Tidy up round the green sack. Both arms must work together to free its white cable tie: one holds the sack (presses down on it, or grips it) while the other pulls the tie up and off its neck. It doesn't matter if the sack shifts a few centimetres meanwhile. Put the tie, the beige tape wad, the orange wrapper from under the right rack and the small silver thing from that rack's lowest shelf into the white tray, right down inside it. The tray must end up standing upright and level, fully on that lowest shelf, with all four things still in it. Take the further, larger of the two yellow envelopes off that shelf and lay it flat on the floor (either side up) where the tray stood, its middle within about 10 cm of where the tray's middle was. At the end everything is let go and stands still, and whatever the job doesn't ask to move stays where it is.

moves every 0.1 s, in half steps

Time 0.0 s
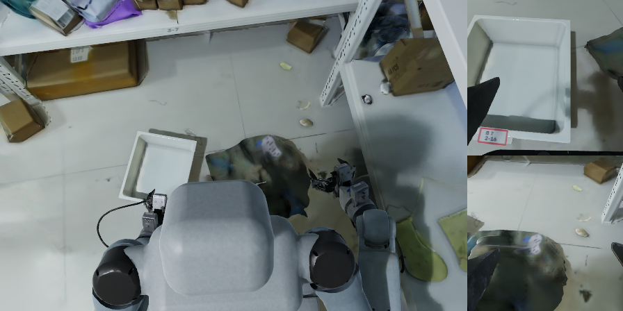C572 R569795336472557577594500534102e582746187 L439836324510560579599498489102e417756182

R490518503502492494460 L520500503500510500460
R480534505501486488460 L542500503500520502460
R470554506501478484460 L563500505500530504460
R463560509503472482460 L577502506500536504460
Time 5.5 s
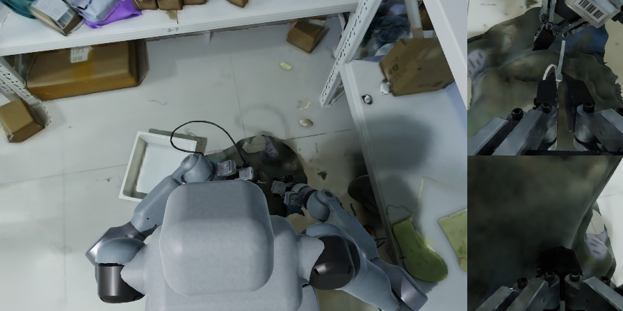C572 R534863341455573551517451585000e604766231 L519838330567574505509499400007e406785262

R509518487 L479460518504510506494
R511516487 L456476525507520516494
R525500484494504496500 L435486539514528521494
R541484479492504497500 L427492538516536523494e465460573
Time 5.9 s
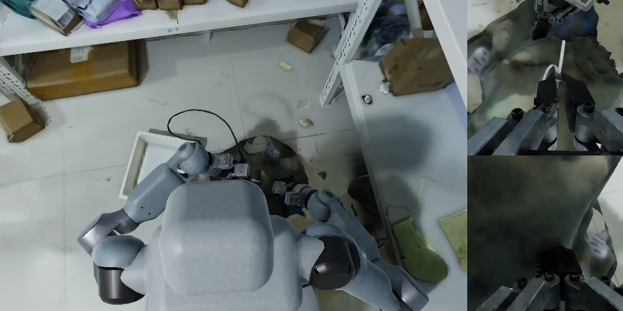C572 R537863339456575550518453586000e606764230 L510833332559581497491503400007e400780272

R557460480492506497500 L411504541520542525494e459452567
R561436489494508496500 L407510541524546522494
R570414491496506496500 L399526540526548520494
R577402490496506494500 L400532535525550516494
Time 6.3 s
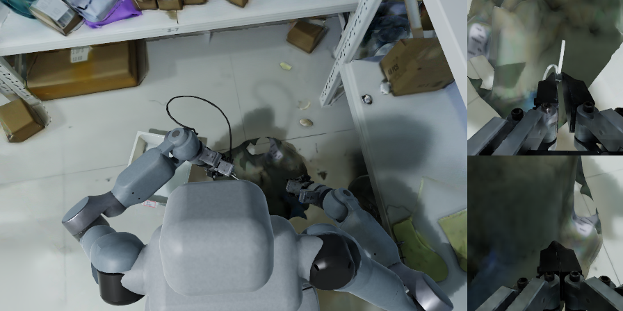C572 R550850336461579548521457588000e614751226 L492836337545589492454515412007e392771283

R585398490495508492500 L394544532525550514494e444440524
R585396488497506492500 L392550532527550512494e443440518
R589398485499506492500 L388560530525550510494
R593400483499506492500 L390564528523550508494
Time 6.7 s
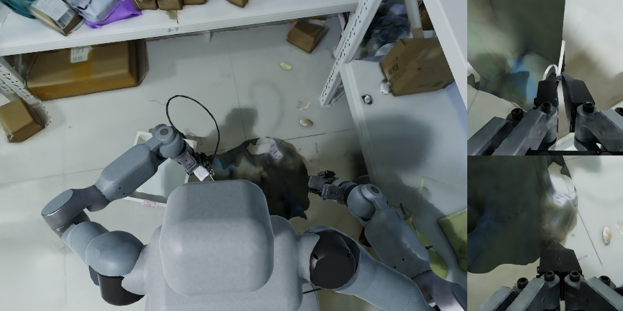C572 R568830333467582548524458588000e619733219 L471848341536593492423524441007e382761285

R595402479499506490500 L386568527521546508494
R601404478501508490500 L384566525519544509494
R602410474501508490500 L381564523515540509495
R606414472501508488500 L381560523511538509495
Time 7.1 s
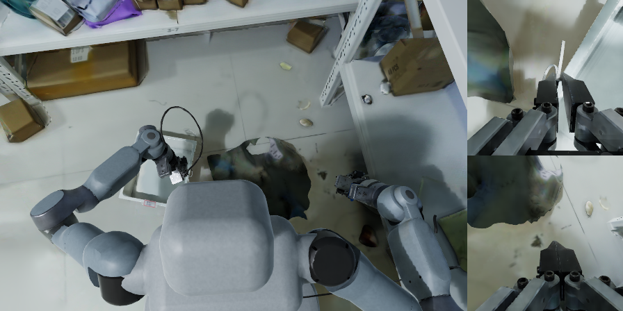C572 R588812327475584548525458587000e614725205 L448861345527596493407525474007e377755284

R608420466501510488500 L379558521511534509495
R611426460501510488500 L379554517509530507495e470416552
R615436451501510488500 L384550505506528504495e474406558
R619444449501510488500 L382546501508528503495
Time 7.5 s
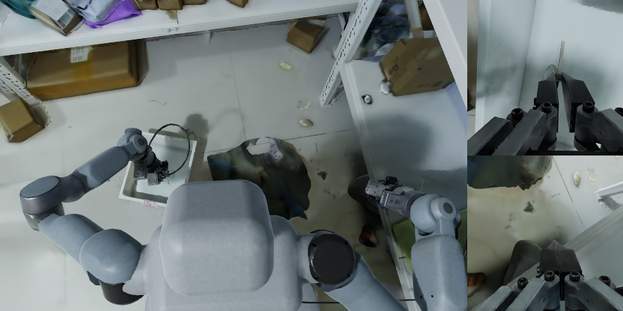C572 R609798318484585549527456585000e605721194 L427872346524597493403524498007e373744290

R618454443499510488500 L403538491506524500495
R620458439499510488500 L430532481503518492495e493474511
R620466435499512488500 L453524485505514490495e495476510
R621470433499512488500 L457520483505512492495
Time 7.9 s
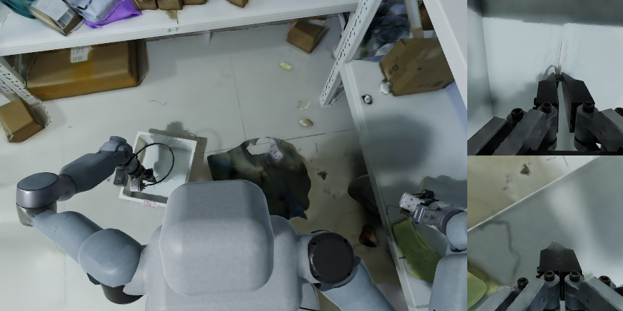C572 R632791306494587549529454584000e599718188 L415879342528596493405529513007e371739292

R619478429501512488500 L473512486505510492495
R621484429501514488500 L483508489505508492495
R621492427501514490500 L492504495504504496495e501486512
R621494429501514490500 L494502498e503484520
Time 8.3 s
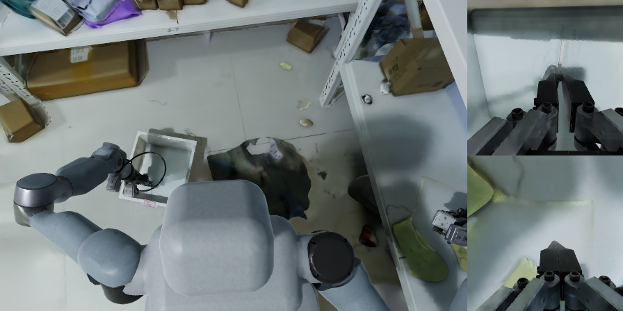C572 R656789292505586550532451581000e595717185 L411881339532595494407532517007e370738292

R623502425503516488500 L498496506
R621506427505516488500 L505494510
R609512434505516490500 L505496510
R602516440505516490500 L505496508
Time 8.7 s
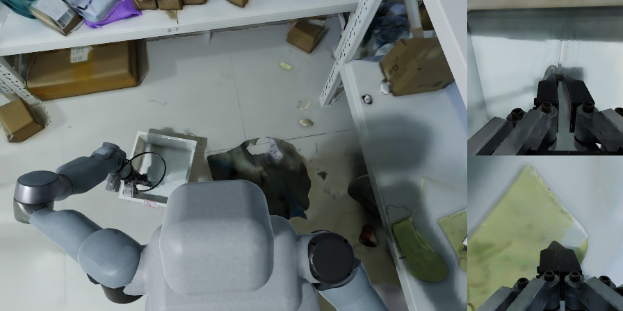C572 R679790278518584552535446576000e594719185 L411881339531595494407532518007e371736293

R583520454507512491500 L505496508e507486519
R569520463507510491500 L502496506e508484523
R552516474506508494500e506504506
R541514481504508496500e508496503
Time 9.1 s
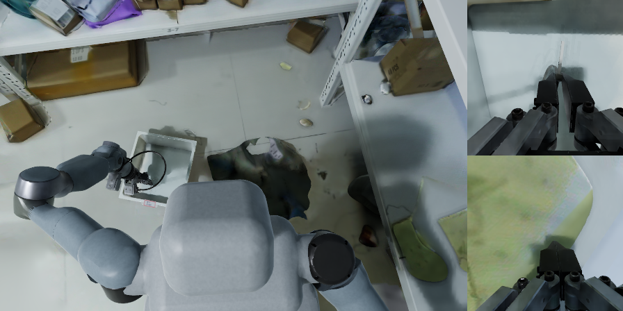C572 R692793271526580554537440571000e595722186 L412881340532595494407532518007e371735295

R531512484502506496500
R525512486502504496500
R514506495 Le507488518
R504502500 Le507490516
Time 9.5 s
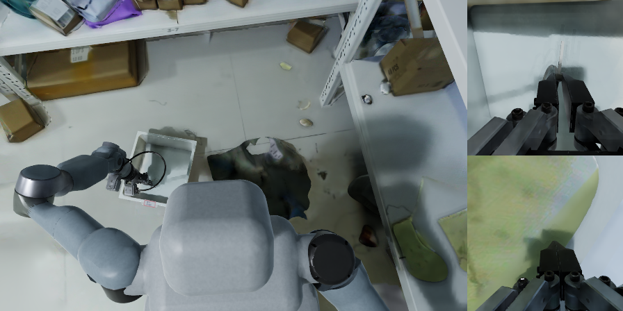C572 R696795268530579554538439569000e595723186 L412881340532595494407533518007e372734296

hold
hold
hold
hold
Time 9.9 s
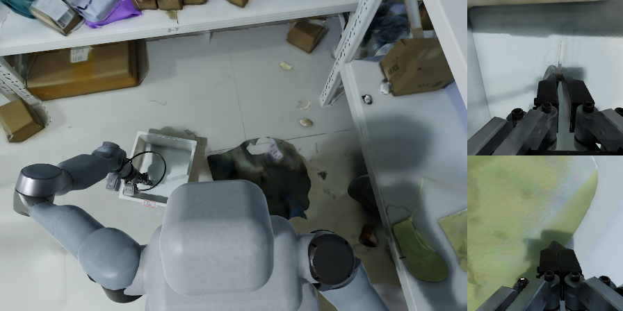C572 R696795269529579554537439569000e596723186 L411881340532595494407532518007e372734297

hold
hold
hold
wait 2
R500512500
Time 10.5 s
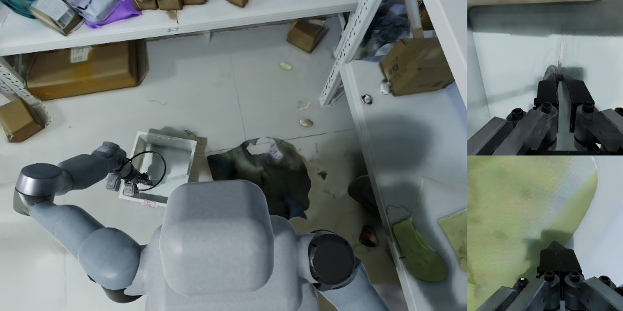C572 R696795269530579554537438569000e596723186 L412881340532595494407532518007e372733297

R500526500
R498534498
R498532498
R497520510e508488503
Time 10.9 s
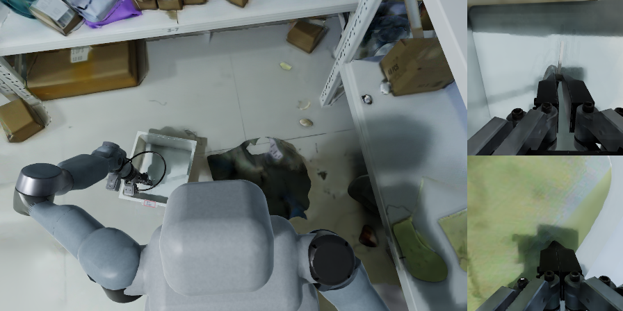C572 R697801269530578554537438569000e596725187 L412881340532595494407532518007e372733297

R494512523e512480503
R487512537
R482512551
R477510562
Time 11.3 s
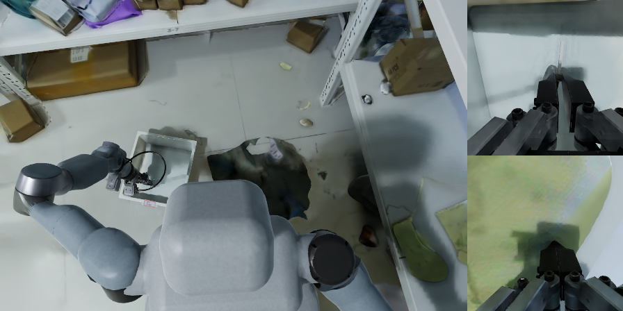C572 R696802277531578554537438569000e599724189 L412881340532595494407532518007e372733297

R473508564
R473508564
R473508564
R469508565e519496515
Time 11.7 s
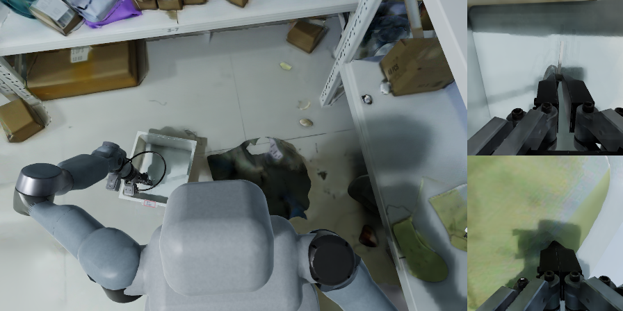C572 R692802290531578554537438569000e602725192 L412881340532595494407532518007e372733297

R467508563e519496515
R464510559
R464512559
R460512559
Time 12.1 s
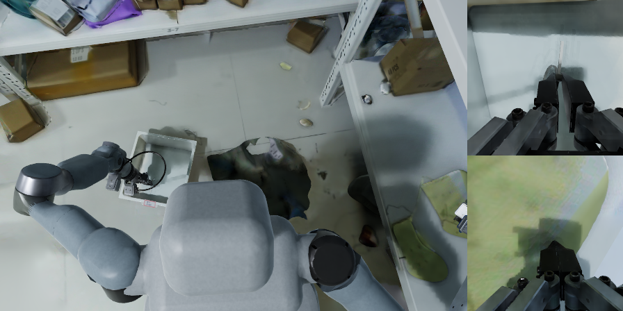C572 R687802302531578555537437568000e605726195 L412881340532595494407532518007e372733297

R458512557
R456512553
R454514554
R450514552
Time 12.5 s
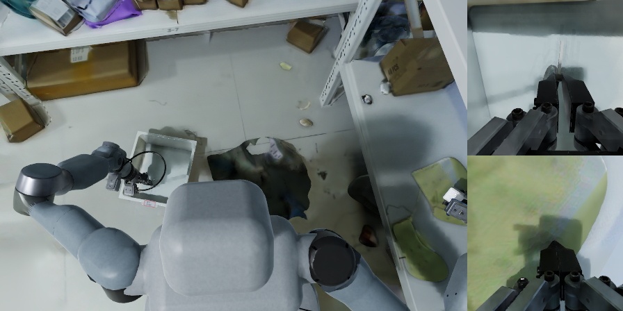C572 R681802314531578555537437568000e608727199 L412881340532595494407532518007e372733297

R448512550
R445514546
R443514544
R439514541
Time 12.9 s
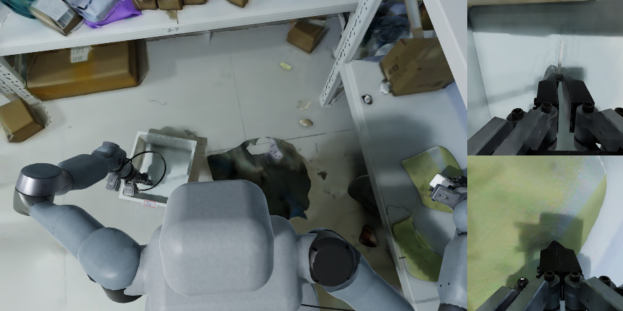C572 R672802324531578555537437568000e611728202 L412881340532595494407532518007e372733297

R437514539
R432514535
R430516533
R428516529
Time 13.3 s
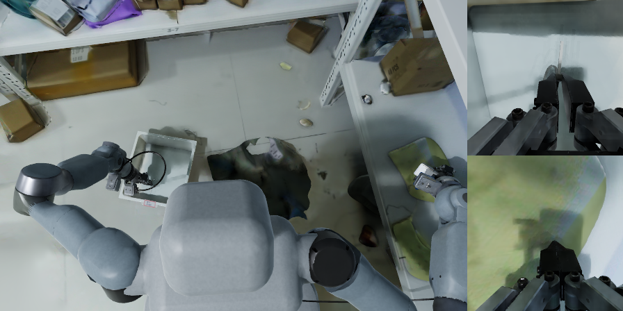C572 R662802332531577555537437568000e613729205 L412881340532595494407532518007e372733297

R428514525
R425516522
R423514518
R421514514
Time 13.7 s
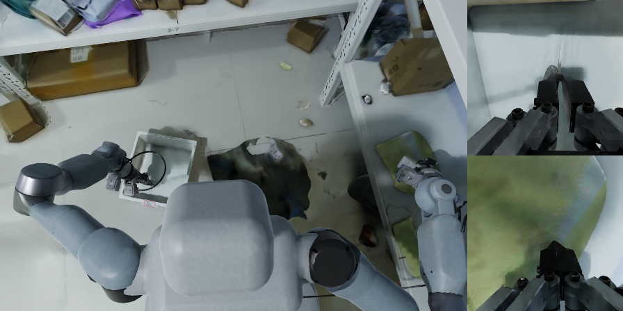C572 R650802338531577555537437568000e614730208 L412881340532595494407532518007e372733297

R421516512
R420516508
R420516506
R420516502
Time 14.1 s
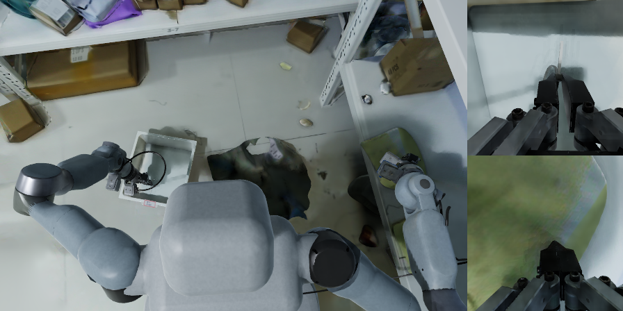C572 R637802341532577555537436568000e616730210 L412881340532595494407532518007e372733297

R420516500496498504500
R444516496496498504500
R449514494496496504500
R453514489e492522499
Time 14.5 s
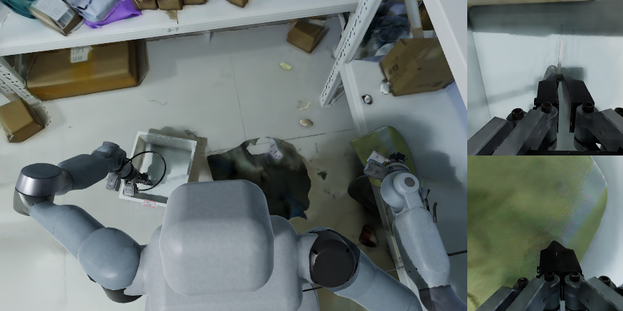C572 R628802342531577556536436568000e616731211 L412881340532595494407532518007e372733297

R451516490e490528499
R459516491
R465514491
R469514488
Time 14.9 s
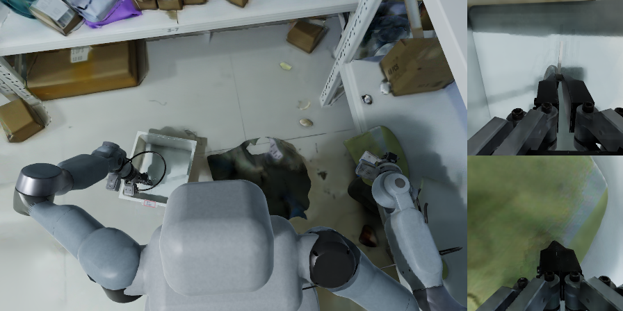C572 R623802342531577556537436568000e615734211 L412881340532595494407532518007e372733297

R471516490e486530497
R475516490e482538497
R473516490
R473516490
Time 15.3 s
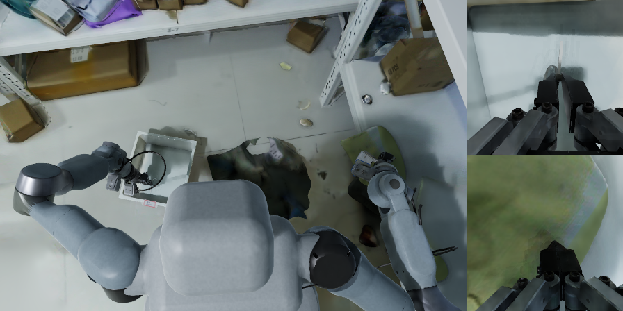C572 R620802342531577556536436568000e613739211 L412881340532595494407532518007e372733297

R475516488e484530497
R479516488e478538496
R481516489496500504500
R485516491496500504500
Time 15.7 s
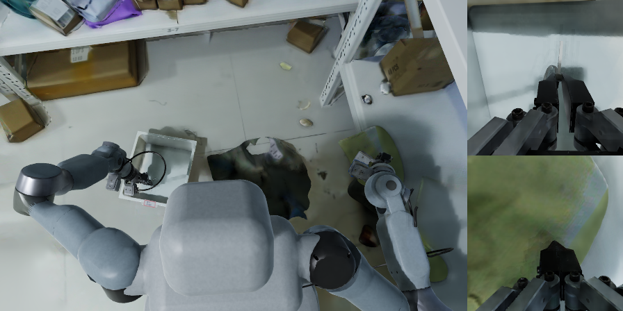C572 R618802342531577556536436568000e611743211 L412881340532595494407532518007e372733297

R487516489496500504500
R489516489494500504500
R500500500500500500500
hold
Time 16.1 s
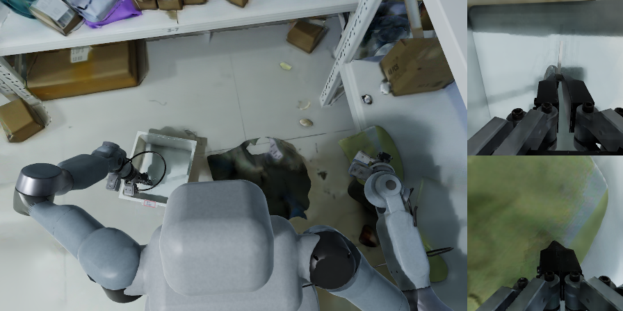C572 R618802343531577556536436568000e611743211 L412881340532595494407532518006e372733297

hold
R500504496
R500504496
R500504496
R500502496
R500502498
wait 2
R502498504506496498500 L500500500500500500540
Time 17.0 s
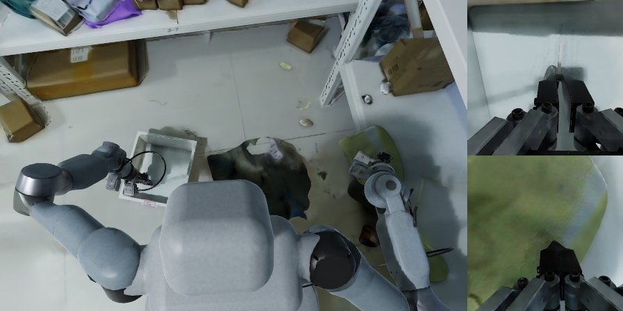C572 R618802343531576557535435568000e609744210 L412881340532595494407532518010e372733297

R507492510516494493500 L500500500500500500540
R511484507525492490500e432536447 L500500500500500500532
R506480506529488490500e417536436 L500500500500500500512
R493472484537486489500 L499482508e503480514
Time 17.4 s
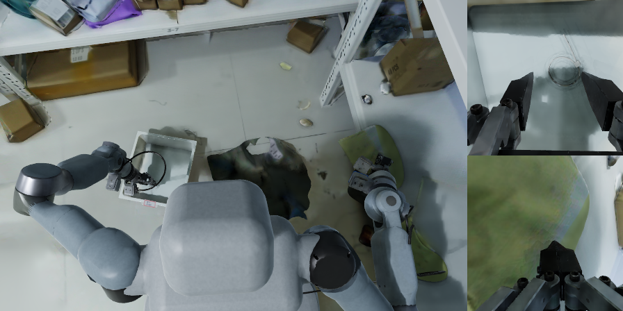C572 R619799344530562573525421556000e596747198 L412880340532595494407533518045e372732297

R485464465543484487500 L497464514500504498500e499466514
R466476424537490487500 L488446529504508498500
R455484401533494488500 L479438538504506498500
R442498396523498492500 L455436545504504500500
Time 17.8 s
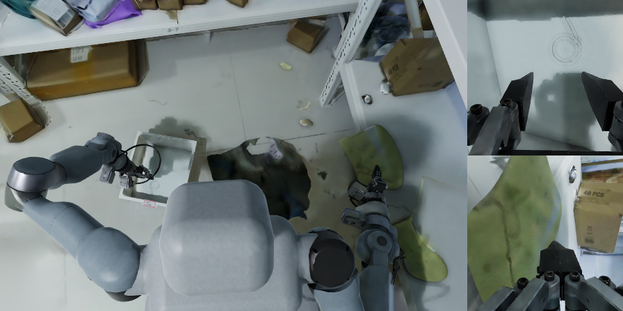C572 R612793329529536588513407534000e571739179 L410870345534594494409534522045e371725299

R446508400518504495500e436402447 L442436556504504500500
R450510418516506495500e469414466 L428454556e508466521
R450522423512508493500 L424470554e516476529
R461522441510510495500 L429486541498496504500
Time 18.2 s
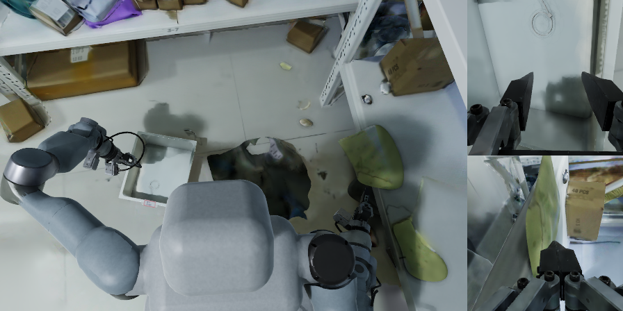C572 R602795313535525590509403523000e559725172 L398861355535593494409535523045e372720302

R470522452510510497500e500480496 L437494537498492506500
R480516467510508495500e528484502 L450502526496492506500
R476522474506506498500 L461508517496492504500
R485510487 L475506508e517502519
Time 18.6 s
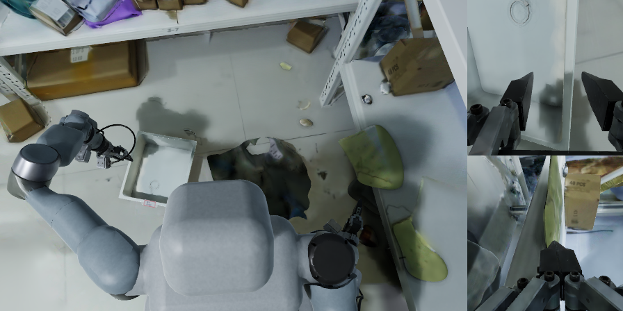C572 R598799305541519589508402517000e559723171 L390861361533594494408534518045e375722305

R494500498e512500503 L486504501e511496513
R500494504e520498503 L490502497
R498496504 L494500502
R500496504 L496498502
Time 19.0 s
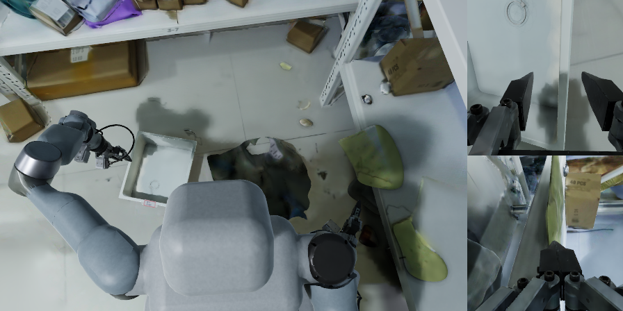C572 R598799305542519589508402517000e560723171 L389861360533594494407533518045e376721307

R500494504
R500494504
R500496504
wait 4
R509506519500500500540 L500518500
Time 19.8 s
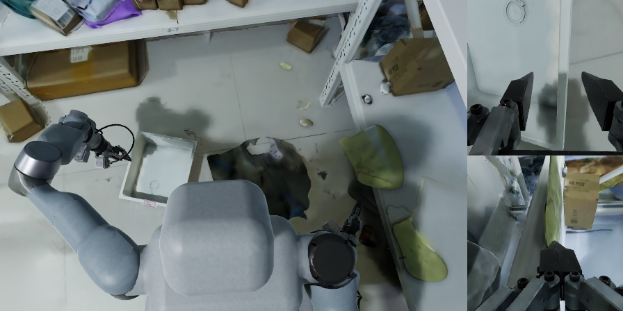C572 R598799306542518589508402516004e562724172 L389861361532595494407533518045e376722307

R517510537500500500540 L500536500
R526512556500500498532e576542530 L508554495
R533514566500500500513e591546539 L510560495
R521514567 L514556495e536546519
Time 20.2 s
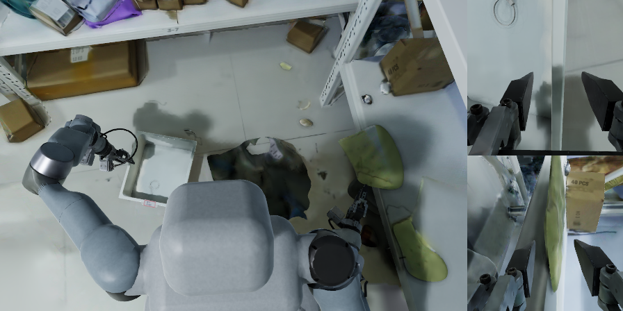C572 R603801317542519589508402517039e573732177 L390871361532594495407533518045e381729309

R522512557 L514550495e535540517
R521508545 L507542491
R519506535 L505536492
R516506525e519520519 L506528496
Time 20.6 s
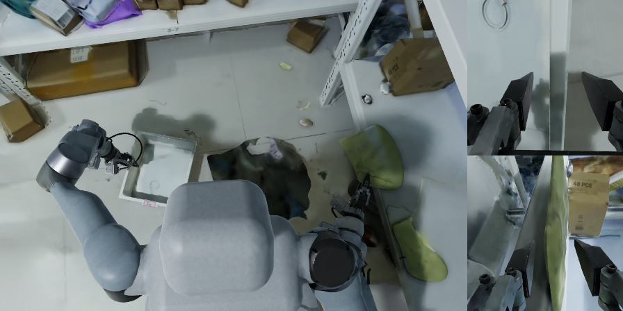C572 R607803326541518589509402516040e577740182 L392879360532595494407532518045e386736311

R514506521e517516515 L508522499
R507504512 L506512500
R504502502 L504504500
hold
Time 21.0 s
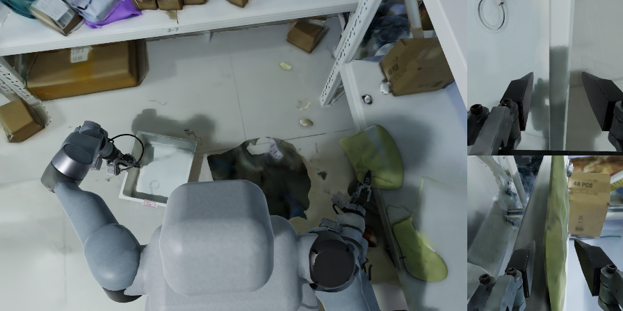C572 R608803328541518589508402516040e579741183 L393881360532595494407533518045e387738311

hold
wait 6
R500500500500500500460 L500500500500500500460
R500500500500500500460 L500500500500500500460
R500500500500500500472 L500500500500500500467
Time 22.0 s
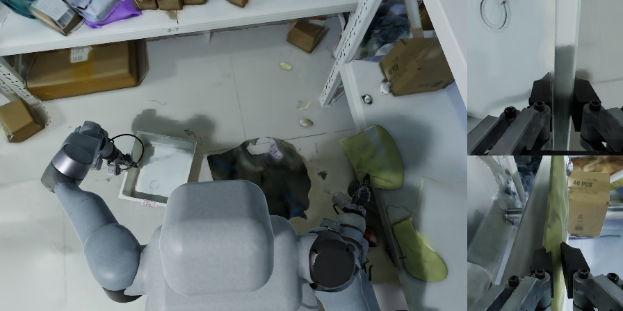C572 R608803328542518589508402516009e579741183 L393881360532594494407533518013e387738311

R498502500500500500491 L498502500500500500487
R498504500500500500492 L500500500498500500489
R498504500500500500492 L500500500498500500489
R498502500500500500492 L502500500500500500489
